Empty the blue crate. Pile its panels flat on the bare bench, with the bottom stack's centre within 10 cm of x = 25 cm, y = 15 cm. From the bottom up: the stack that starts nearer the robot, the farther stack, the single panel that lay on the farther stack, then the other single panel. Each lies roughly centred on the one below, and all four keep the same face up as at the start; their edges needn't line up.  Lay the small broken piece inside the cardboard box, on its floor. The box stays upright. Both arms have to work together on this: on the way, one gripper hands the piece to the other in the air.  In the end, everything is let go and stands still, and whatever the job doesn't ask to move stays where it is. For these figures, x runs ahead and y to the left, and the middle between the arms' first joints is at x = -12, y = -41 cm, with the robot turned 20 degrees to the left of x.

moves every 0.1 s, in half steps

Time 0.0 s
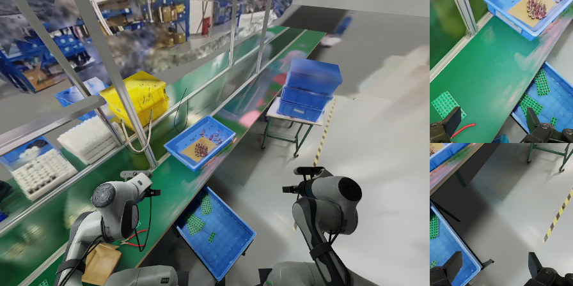C548 R599699349499589546600500502088e586651199 L420701345501588547600498502087e438652195

L517526501498518505486
L533550504496538509486
L552576506493558515487
L565588512493568515500
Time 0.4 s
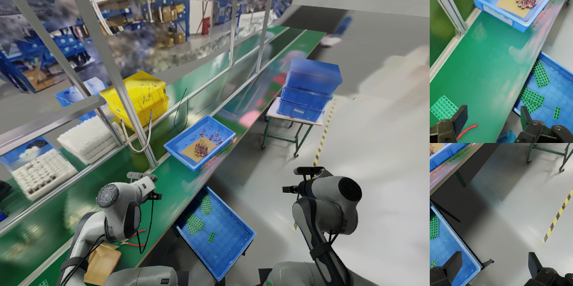C548 R599699349499589546600500502088e586651199 L423706345504590544599501489073e437651196

L570594514493574516500
L569596514494574519500
L566594515494576519500
L566594515494576519500
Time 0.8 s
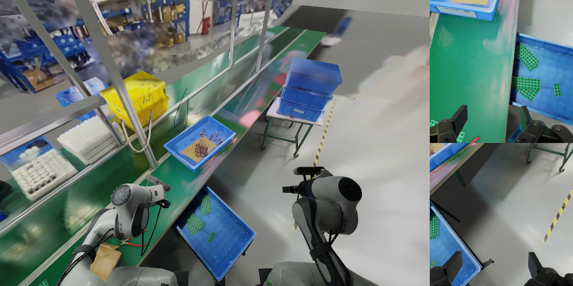C548 R599699349499589546600500502088e586651199 L433720346512592537588507454074e426647201

L564594514494576519500
L564594514493574521500
L563594516493574521500
L563596516493574521500
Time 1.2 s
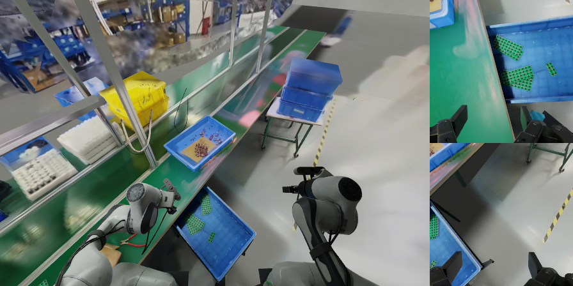C548 R599699349499589546600500502088e586651199 L443736346516595527561512421074e418638215

L563596516493576521500
L563598516491576520500
L562596517491576520500
L558594522493576521500
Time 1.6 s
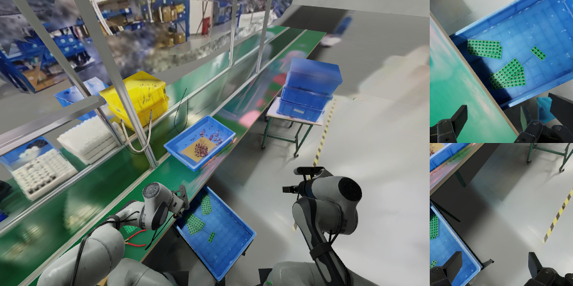C548 R599699349499589546600500502088e586651199 L452749346516597518531512406074e415630231

L556594526492576523500
L556596526494576524500
L557596528494576524500
L557598528494574524500
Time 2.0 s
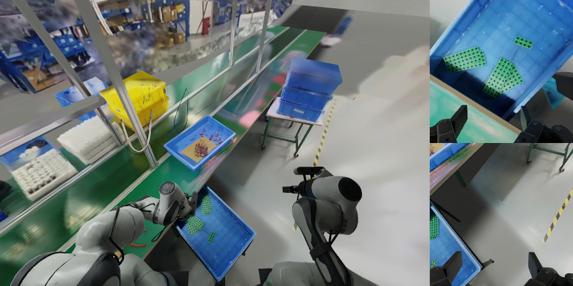C548 R599699349499589546600500502088e586651199 L462764347511599508487509401074e423624256

L554600527492574523500
L551602528491574520500
L542610528493560516500
L535616529496548514500
